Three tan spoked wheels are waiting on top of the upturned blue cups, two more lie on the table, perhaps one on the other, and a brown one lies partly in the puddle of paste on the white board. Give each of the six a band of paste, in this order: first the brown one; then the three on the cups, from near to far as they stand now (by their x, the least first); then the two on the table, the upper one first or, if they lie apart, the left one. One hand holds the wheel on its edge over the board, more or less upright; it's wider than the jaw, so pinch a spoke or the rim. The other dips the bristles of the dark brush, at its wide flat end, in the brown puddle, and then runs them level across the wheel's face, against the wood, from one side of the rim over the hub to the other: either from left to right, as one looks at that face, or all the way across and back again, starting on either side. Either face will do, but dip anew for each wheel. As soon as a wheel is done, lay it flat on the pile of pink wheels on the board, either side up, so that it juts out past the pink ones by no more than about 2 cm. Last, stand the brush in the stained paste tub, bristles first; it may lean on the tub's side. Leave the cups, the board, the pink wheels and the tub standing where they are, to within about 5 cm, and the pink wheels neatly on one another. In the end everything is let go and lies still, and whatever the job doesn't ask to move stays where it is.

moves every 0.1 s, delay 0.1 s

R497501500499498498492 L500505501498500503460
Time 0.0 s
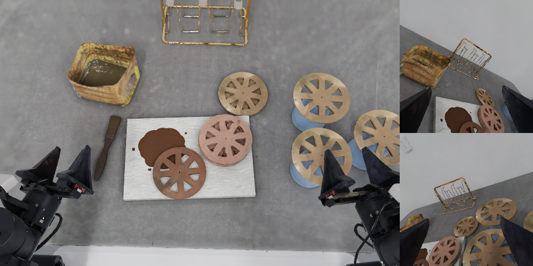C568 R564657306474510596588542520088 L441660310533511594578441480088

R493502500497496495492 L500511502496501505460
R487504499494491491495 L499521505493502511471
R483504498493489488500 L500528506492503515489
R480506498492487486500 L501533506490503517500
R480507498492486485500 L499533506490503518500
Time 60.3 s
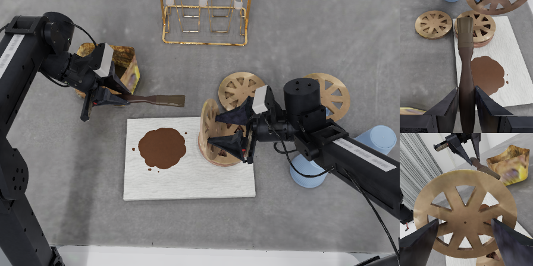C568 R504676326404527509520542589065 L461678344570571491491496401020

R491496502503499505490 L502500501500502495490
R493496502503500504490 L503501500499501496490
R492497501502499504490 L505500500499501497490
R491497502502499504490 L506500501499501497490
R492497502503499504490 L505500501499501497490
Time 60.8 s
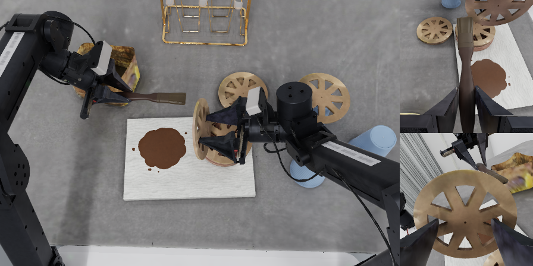C568 R500676326403522508517542589065 L462678345572568490489497401020

R492496501503500504490 L506501500499501496490
R494497501502500503490 L505501500499501497490
R497497502 L504501500
R499497503 L502502500
R499497503 L501502500
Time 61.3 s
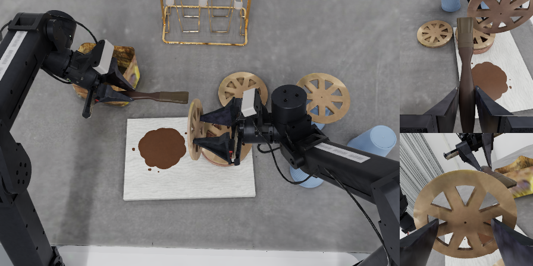C568 R498676325402519507515542590065 L463677346573567489488497401020

R499497503 L502501500
R500497503 L502501500
R500498502
R500498502
R500498501
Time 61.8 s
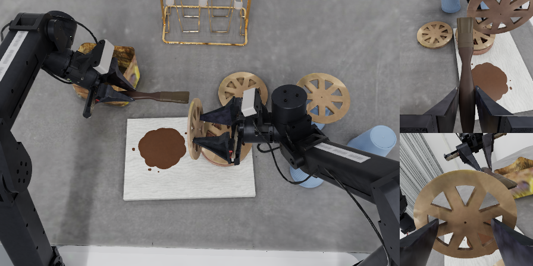C568 R498676326402518508515541590065 L463678346574566489488497401020

hold
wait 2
L509499500500501502490
L518498500500503504490
L516499500500502504490
L508501500
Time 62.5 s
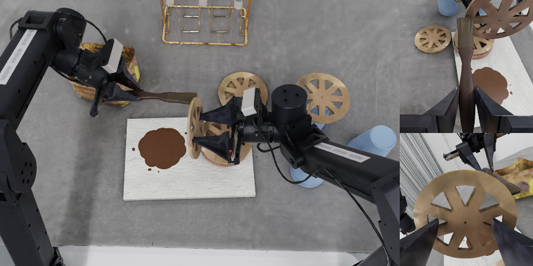C568 R498676326402518509516541590065 L468677345572568487485497401020

L502501493
R499499498 L501501487
R498499498 L499499476
L499498470
L499498467
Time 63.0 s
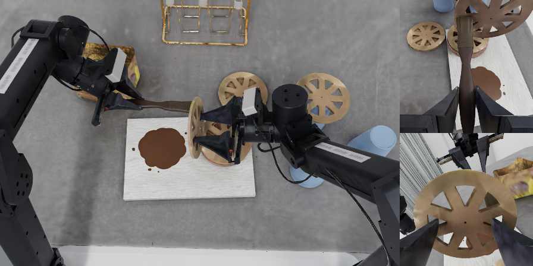C568 R498676326402518508515541590065 L467678337571569487486495401020

L500498467
L500497467
R501501502 L500497467
R501501502 L500497467
L500497467
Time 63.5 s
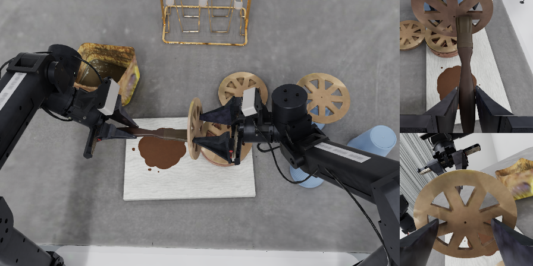C568 R498675326402518507514541590065 L465678321571570487486495401020

L500497467
L499497467
L499498472
L498498477
R501502499500498497490 L492499489
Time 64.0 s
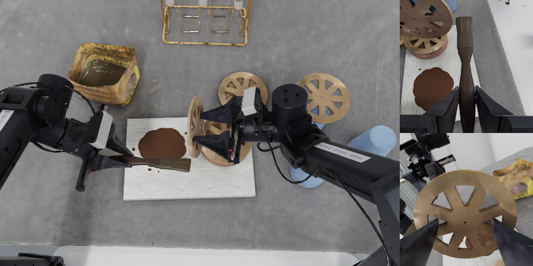C568 R498676327402518509516540590065 L464677307571569487486496401020

R502504499500497494490 L486499498501499501490
R505508499500496487490 L483501503501497505490
R508511499500496482490 L483501505500495508490
R511514499500496479490 L488502507499493513490
R512517499500495477490 L493502508498490516490
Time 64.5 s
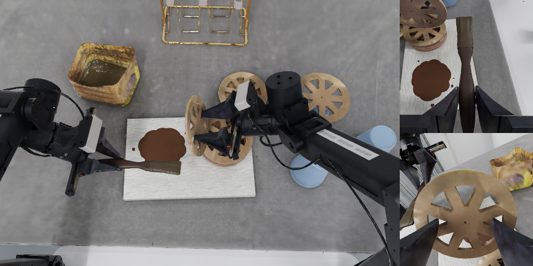C568 R499678328408538505520536591065 L458677308567574490491494401020

R512516499500495477490 L495502509498489517490
R512517498500495477490 L495502510498488517490
R511518496499494477490 L495502510498488517490
R511516497499494477490 L495502511499487517490
R512516497499495477490 L494502511499487517490
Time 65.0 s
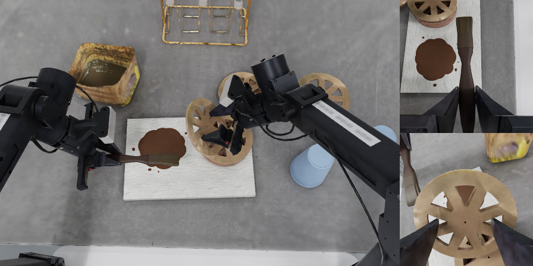C568 R504684330427569500525526593064 L458678311547588495508490401020

R512515497499495477490 L494502512499487517490
R512514497499495477490 L494501511499488517490
R512514498498495477490 L494501510499488517490
R513514498498496477490 L494501510499487517490
R513514497498496478490 L493501510499487517490
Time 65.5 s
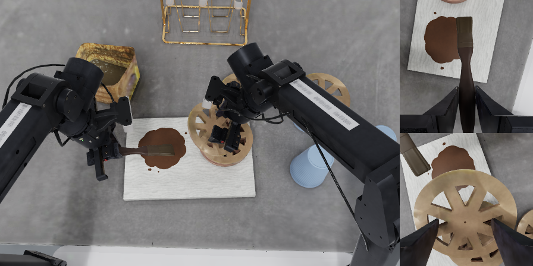C568 R508689332457590497526515595064 L457679315524597497526491404020

R513513497499496478490 L493500511499488517490
R513513498499496477490 L493500510500488517490
R513512498498496477490 L494500508500490514490
R513512497498496478490 L494499507501492510490
R512509496498497483490 L495499505502495506490
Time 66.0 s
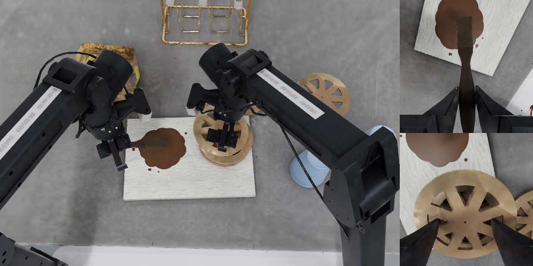C568 R512694334491600496523506597064 L456680318504600496541495409020

R510506496498498487490 L496499504502498504490
R505507495498499493490 L497498504502499502490
R503510494497500496490 L497498504502499502490
R501508494497500498490 L497499503502499502490
R501509494497501499490 L497499503502499502490
